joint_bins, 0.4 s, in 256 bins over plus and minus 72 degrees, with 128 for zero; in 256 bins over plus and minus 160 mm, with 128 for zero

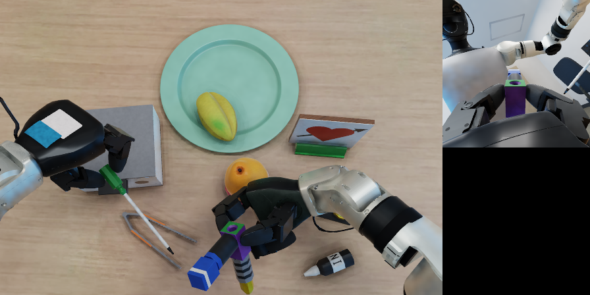R joints -55 -34 57 25 60 36 50, 184 4 164, -60 58 55, 26 80 -55, 23, tips -7 65 133, -8 96 127, -46 39 61. L joints -31 70 -18 0 13 -22 -22, 272 172 167, -19 -17 -97, 65 -76 0, 13, tips 1 75 122, 2 95 128, 44 45 57. Camera 145 10 728, 27 1 -96, -1 -100 -2

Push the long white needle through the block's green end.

128 128 128 128 128 128 128 6 128 128 128 128 128 128 128 128 128 93 107 125 140 138 98 137 0 128 128 128 128 128 128 128 128 128
